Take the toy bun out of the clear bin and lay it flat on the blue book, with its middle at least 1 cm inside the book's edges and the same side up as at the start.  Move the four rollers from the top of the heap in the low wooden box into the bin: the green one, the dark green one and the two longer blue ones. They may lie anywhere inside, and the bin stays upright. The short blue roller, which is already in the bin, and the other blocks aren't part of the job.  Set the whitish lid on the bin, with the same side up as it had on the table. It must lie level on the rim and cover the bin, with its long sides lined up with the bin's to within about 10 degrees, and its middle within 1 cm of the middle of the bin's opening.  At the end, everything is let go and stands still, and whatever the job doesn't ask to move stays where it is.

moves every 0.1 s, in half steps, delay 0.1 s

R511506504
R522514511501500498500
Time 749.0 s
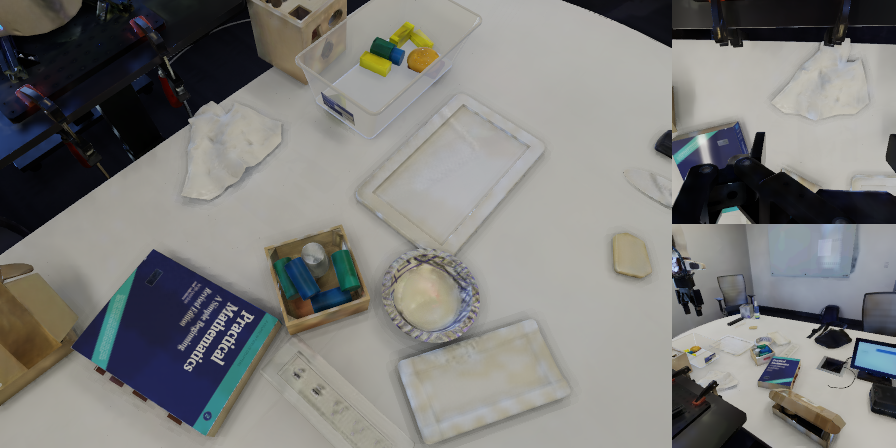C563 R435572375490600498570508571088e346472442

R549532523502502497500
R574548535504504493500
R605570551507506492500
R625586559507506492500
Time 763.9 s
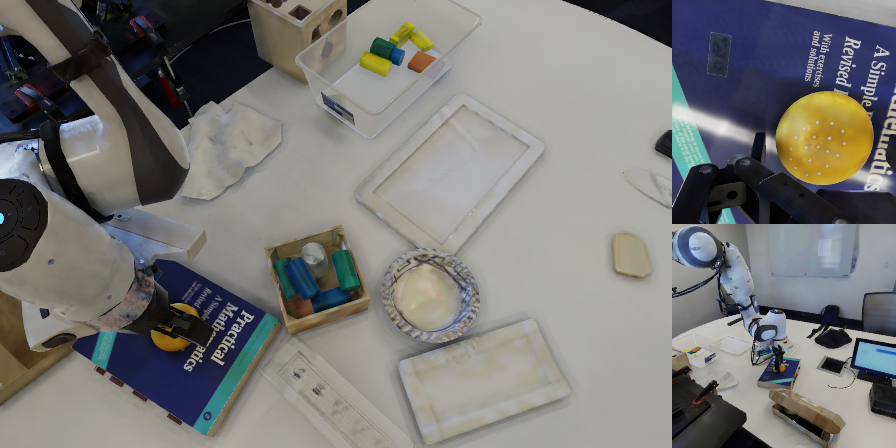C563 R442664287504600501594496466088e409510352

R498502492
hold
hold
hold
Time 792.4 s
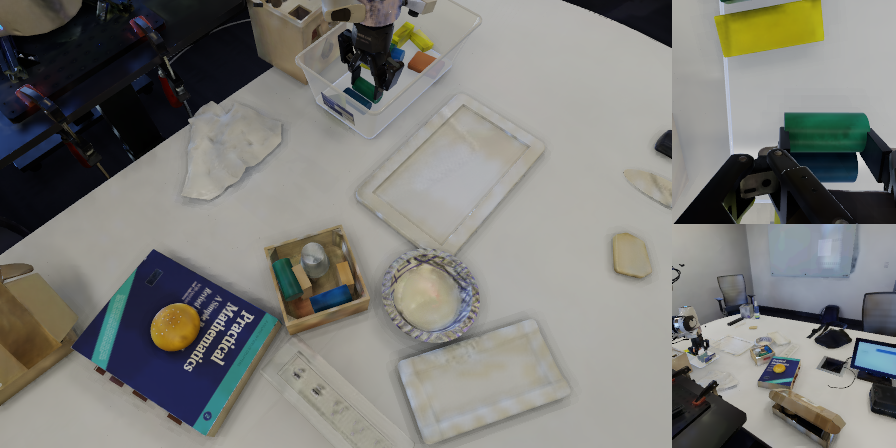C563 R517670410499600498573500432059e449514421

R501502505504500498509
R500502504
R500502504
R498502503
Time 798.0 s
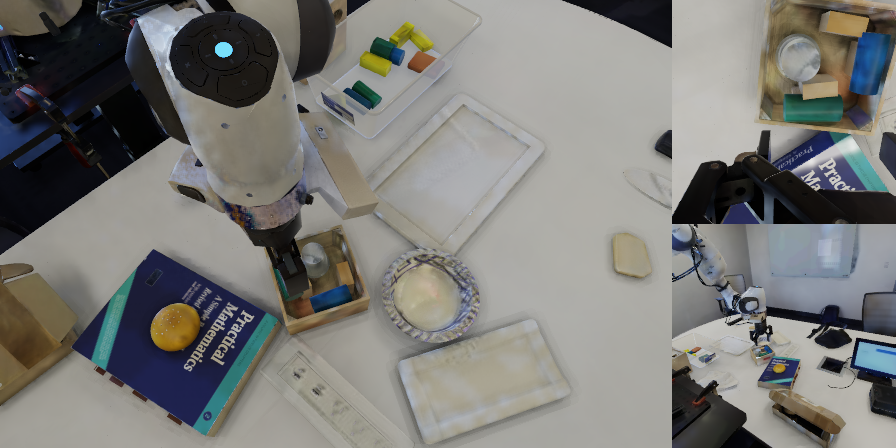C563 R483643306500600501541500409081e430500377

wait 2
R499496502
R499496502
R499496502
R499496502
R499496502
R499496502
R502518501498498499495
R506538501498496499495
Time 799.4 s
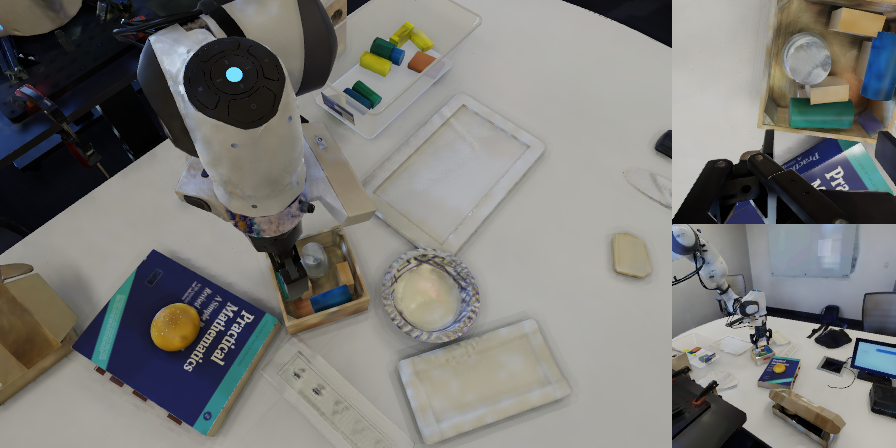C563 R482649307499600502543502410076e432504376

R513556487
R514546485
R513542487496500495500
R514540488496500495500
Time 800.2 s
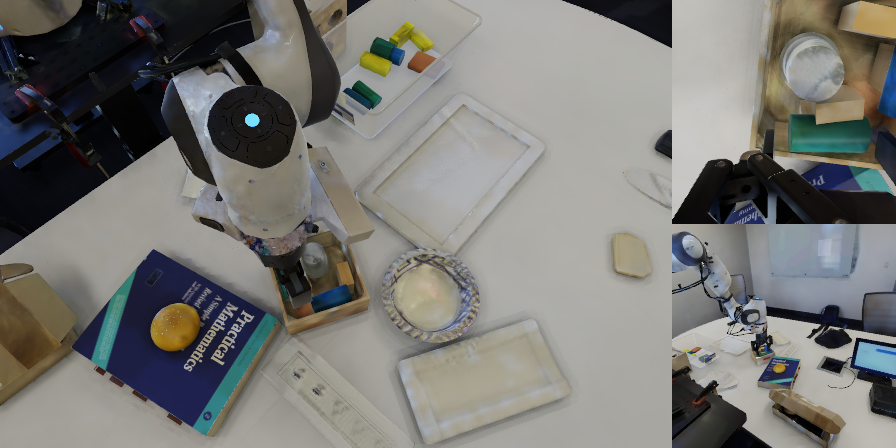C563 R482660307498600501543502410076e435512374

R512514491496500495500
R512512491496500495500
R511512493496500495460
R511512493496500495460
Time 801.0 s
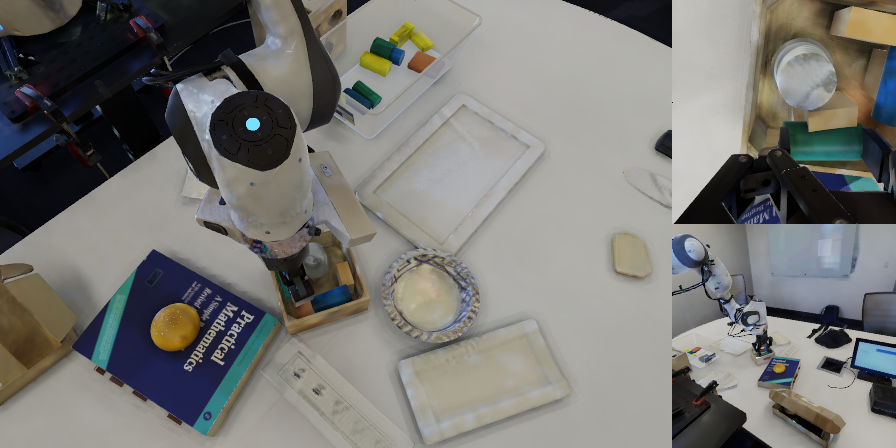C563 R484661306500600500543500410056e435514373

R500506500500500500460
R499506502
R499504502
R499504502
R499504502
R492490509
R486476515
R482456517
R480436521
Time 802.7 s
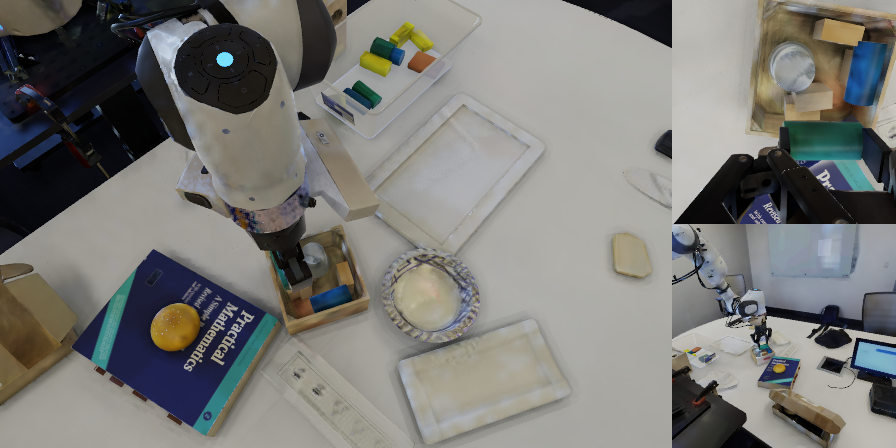C563 R485646306503600498543497410056e431502377

R473464521503500507490
R475464518503500507490
R477464519503500507490
R478464517503500507490
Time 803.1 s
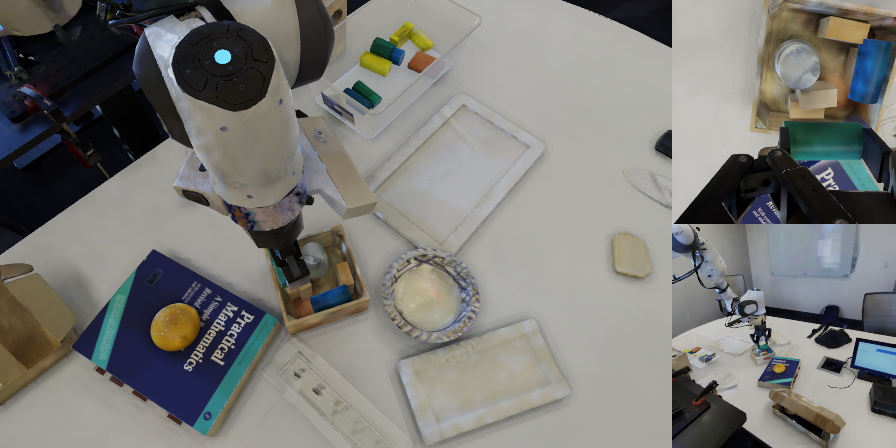C563 R484646306502600499543498410056e431501377

R484464516
R490470513
R496480507
R498492503
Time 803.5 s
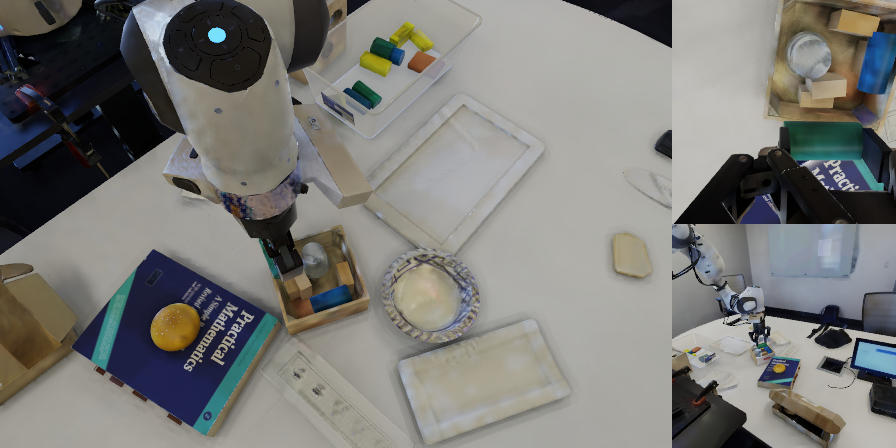C563 R481641308500600500544500410056e429498379

hold
R500508496
R503508495
R504508493
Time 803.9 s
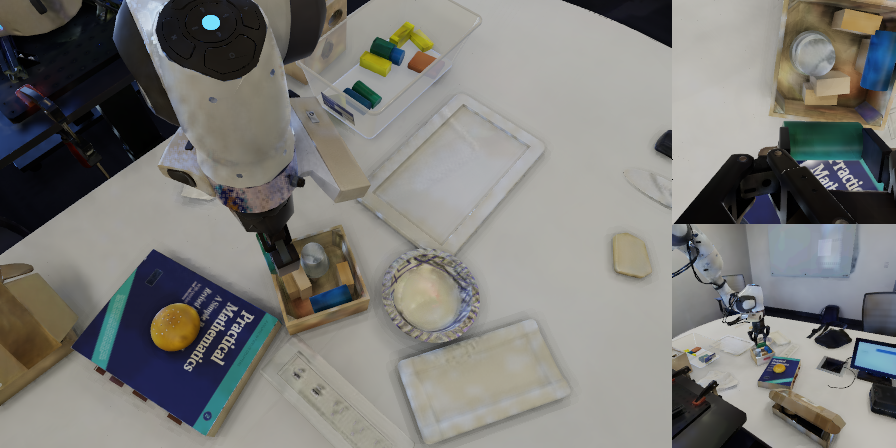C563 R481640309500600500543500410056e429497380

R504508493
R504506493
R504506493
R504506493
R507504492
R507504492
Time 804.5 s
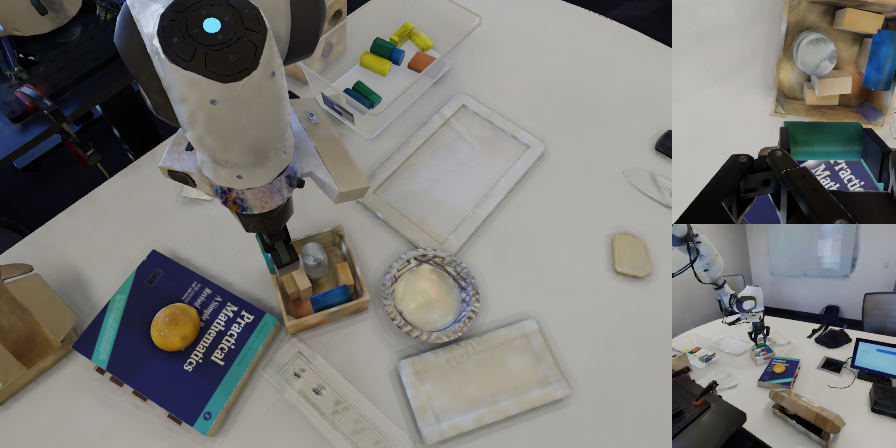C563 R481641309499600500543501410056e429497380

R506502494
R503500495
hold
hold
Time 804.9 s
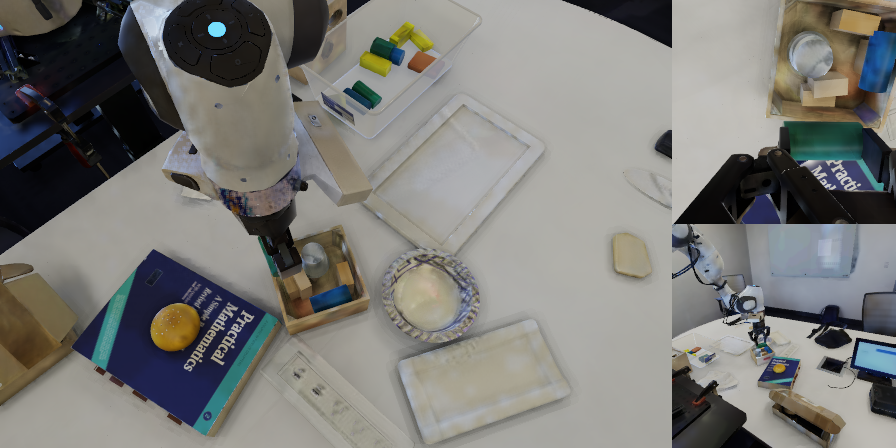C563 R481641308500600500543500410056e429498379

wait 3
R506498517
R513498533500498500490
R528494573500492500490
R541492611500488500490
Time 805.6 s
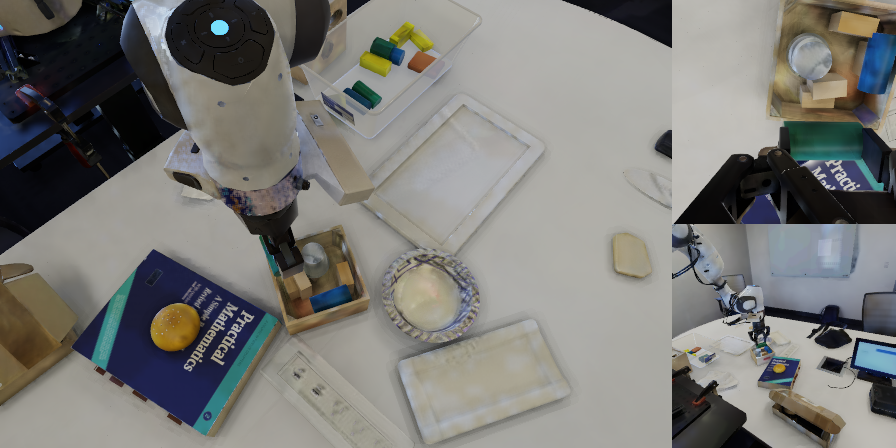C563 R482641309500600500543500410056e430498380

R553486653500486500490
R558478679499484497490
R557470693499482497490
R553466695499482497490
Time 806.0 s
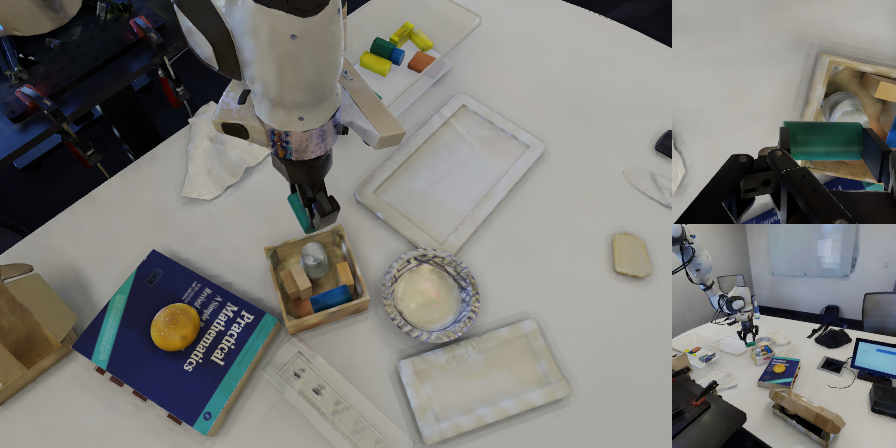C563 R493642329499600500550500413056e433496389

R548464692500482500490
R547466687500482500490
R546468684501482498490
R547470682501482498490
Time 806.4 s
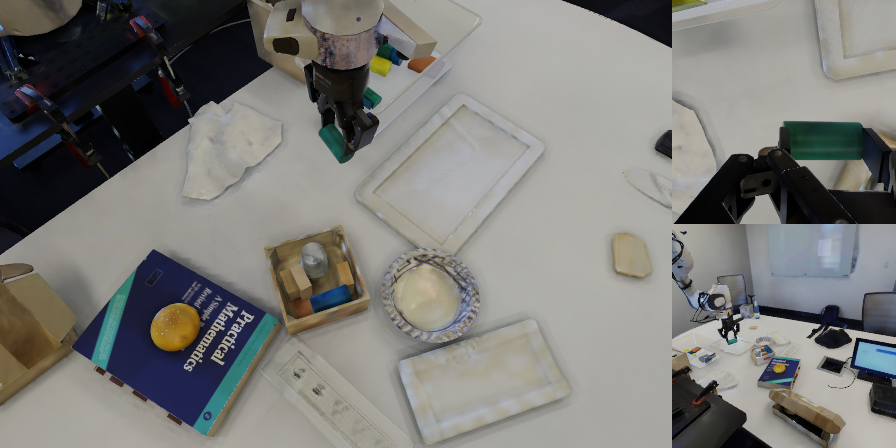C563 R504639358499600500558500419056e434492401

R546472679501482498490
R547472678500482500490
R547472678500482500490
R552472678502482501490
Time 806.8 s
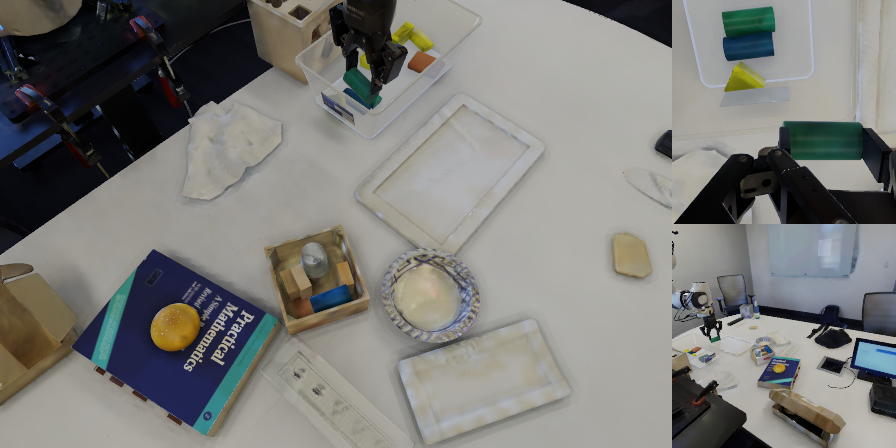C563 R514636385500600500566499425056e434490413

R552498669501484503490
R551524659501484503490
R534584607500488504490
R519638558500494504490
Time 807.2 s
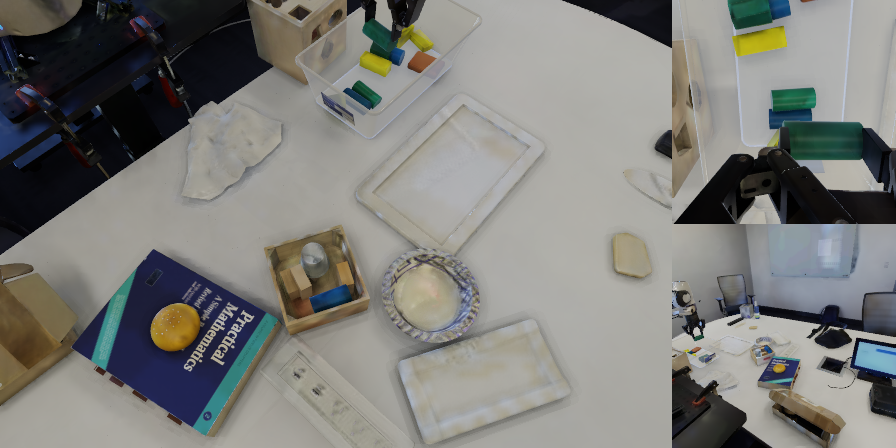C563 R522635412502600500572499431056e436492422

R509658517
R511658497
R513630498
R514600504
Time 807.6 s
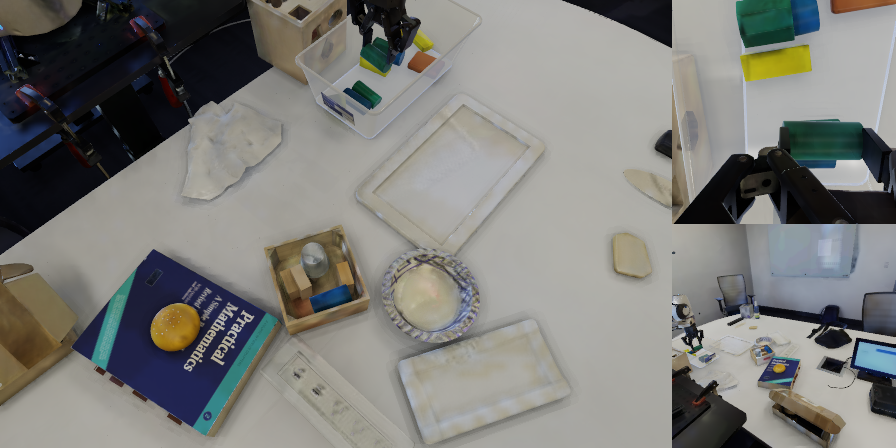C563 R522656416499600498574500433056e444505425

R514570508
R512550512507500497490
R510532511507500497490
R508522510
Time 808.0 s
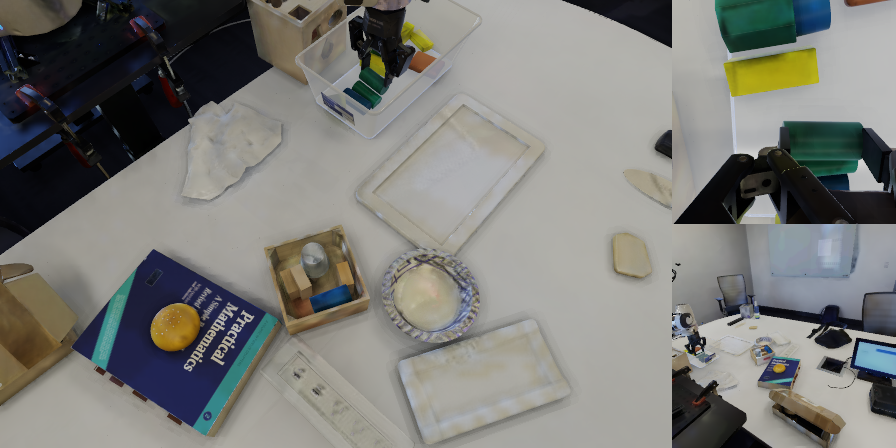C563 R522668415499600498574500432056e449514425

R508514510504500498515
R507508509504500498515
R505504510504500498515
R505502510504500498509
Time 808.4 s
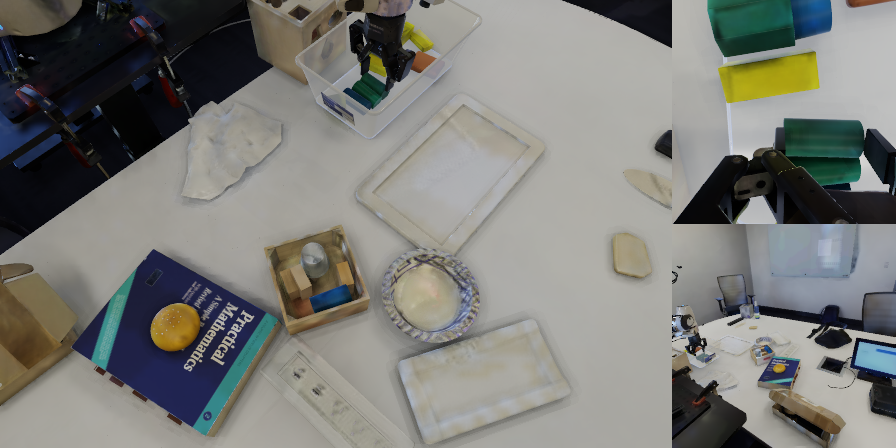C563 R522670415499600498573500432066e450516425

R504502509
R504502509
R502502508
R501502505
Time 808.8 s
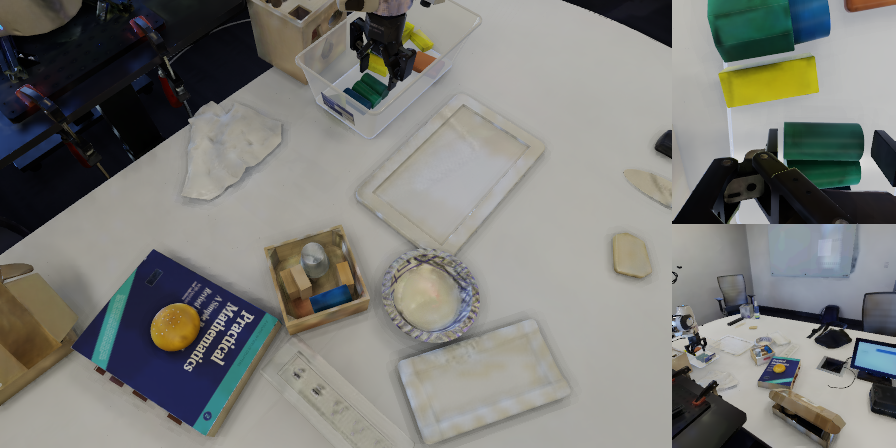C563 R523670416499600499573500431071e450516425

hold
hold
hold
hold
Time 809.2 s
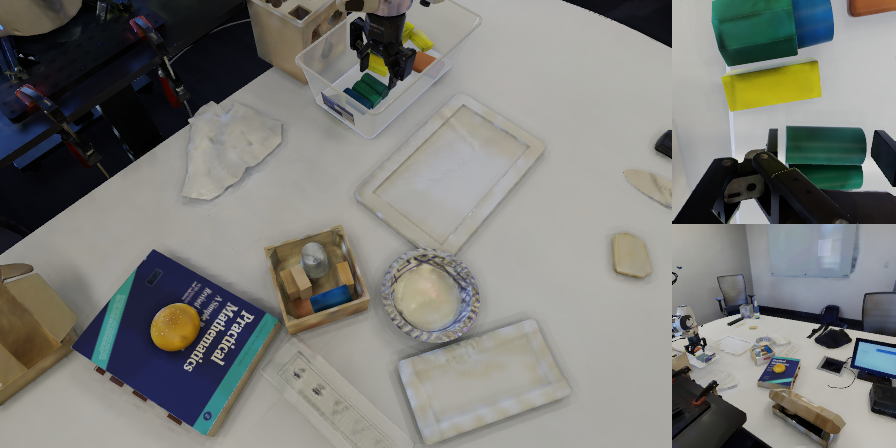C563 R523670417500600500573500432071e450516425

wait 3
R500476500
R500454500
R497410501
R494368499
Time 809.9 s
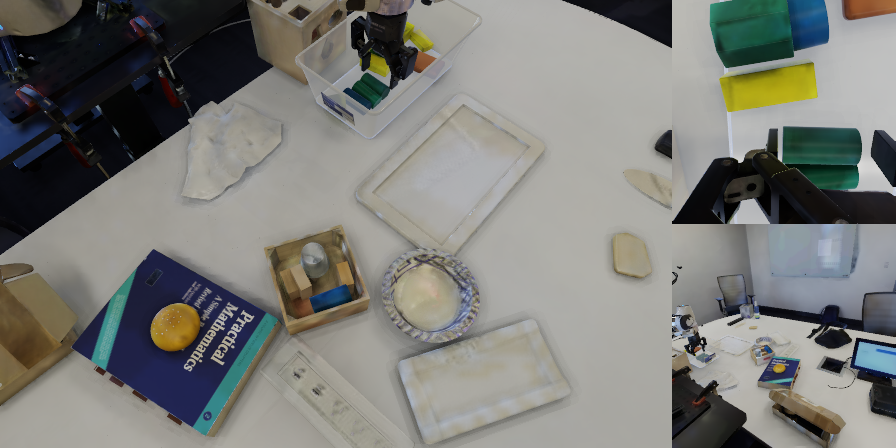C563 R525668417501600500573499432071e449513424

R479332485
R464308471499500506500
R447328433498486508500
R434356400498474508500
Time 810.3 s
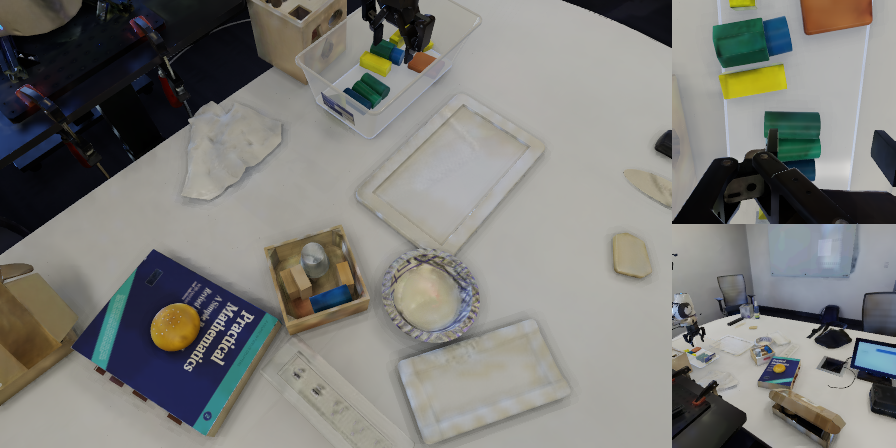C563 R529649414504600501574498432071e444503422

R422412362497462510500
R418458337497454510500
R418490325497450510505
R424506328499450509505
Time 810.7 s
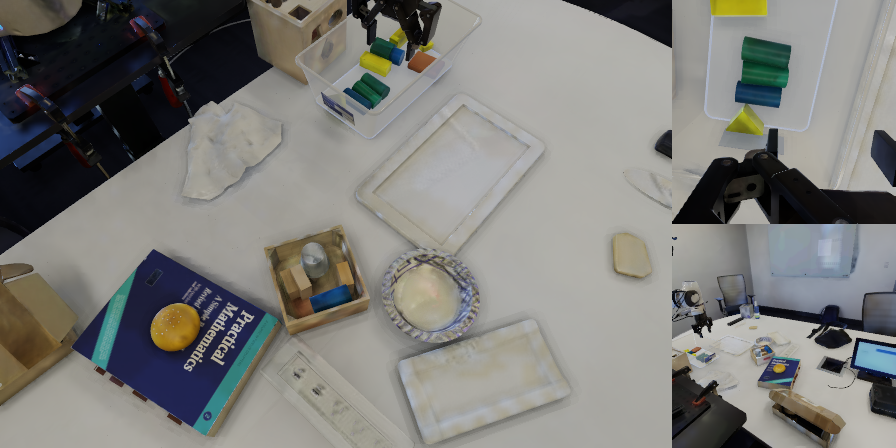C563 R523635393503600500585497447072e436492414

R433508336500450507500
R441508341500450504500
R448510343500450504500
R455514342498450503500
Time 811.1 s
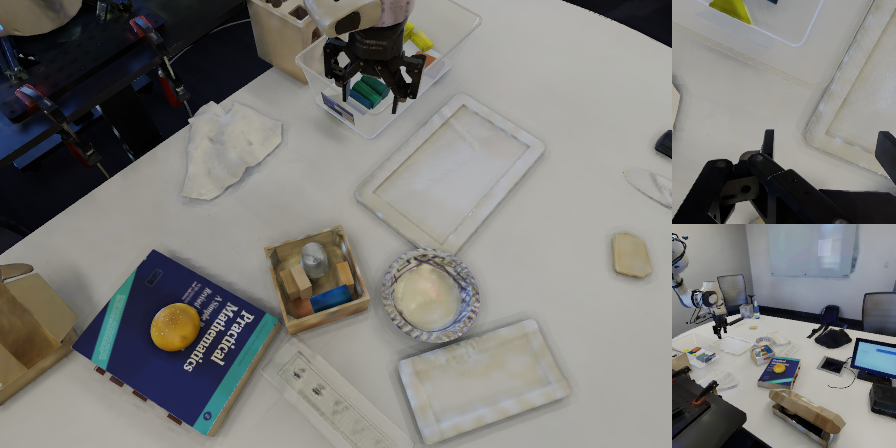C563 R514637366501600501595499470076e434492400

R463516340498450503500
R465520337498450503500
R466522335500450504500
R466524335500450504500
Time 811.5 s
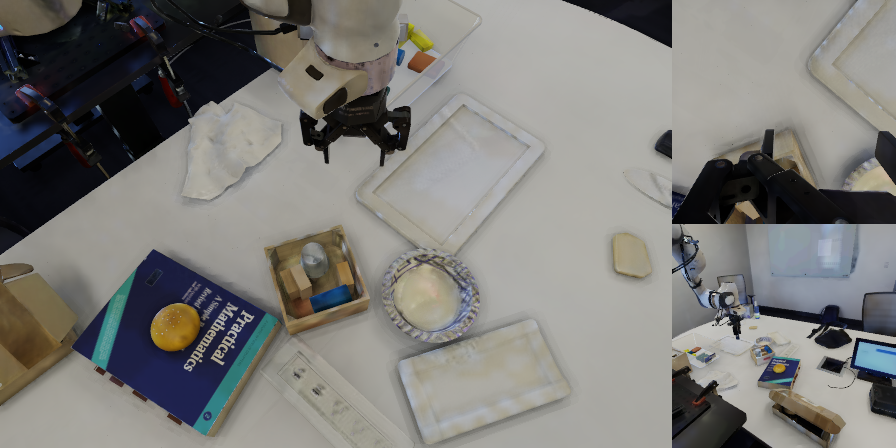C563 R507638340502600500600498494076e431495387

R467522338501452505500
R469522339500452507500
R476520362502458508500
R481518384502464508500
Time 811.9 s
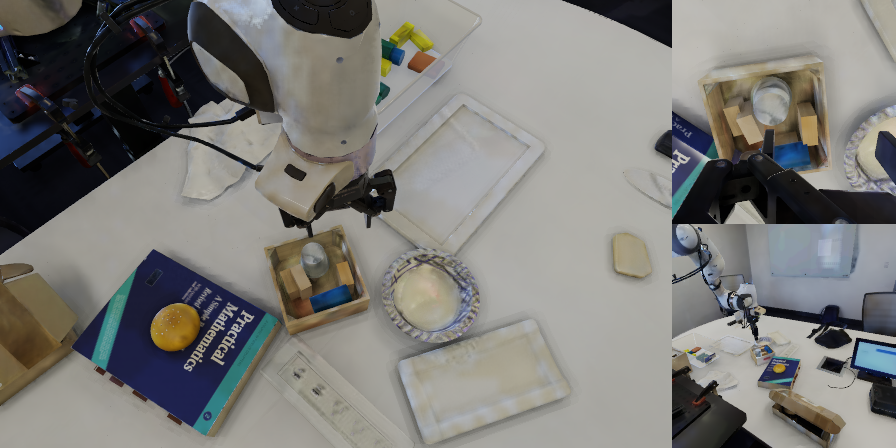C563 R501640314503600499598497518076e429502374

R490516419500472507500
R495514443500478507500
R496510467500484507500
R496508479502488508500
